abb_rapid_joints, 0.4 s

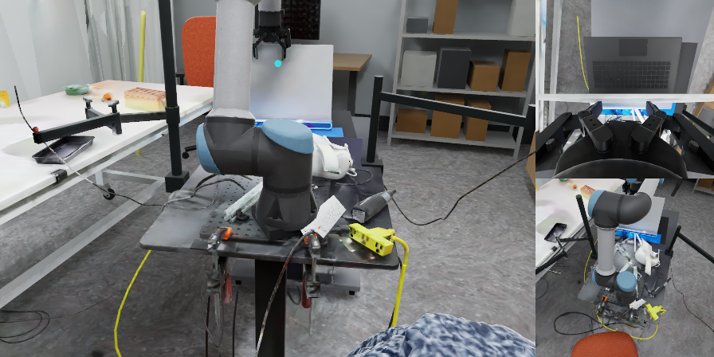R joints -208 -71 76 -95 -90 -4, 620 -180 297, 1 0 -100, -40 -92 0, 85. Camera -928 379 534, 87 -31 -39, -34 -94 0
MoveAbsJ [-208.1,-70.8,75.9,-95.5,-89.9,-4.4], vmax, fine, tool0;
g_MoveTo 85.0;

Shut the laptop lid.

MoveAbsJ [-208.0,-68.1,76.0,-98.9,-89.8,-5.6], vmax, fine, tool0;
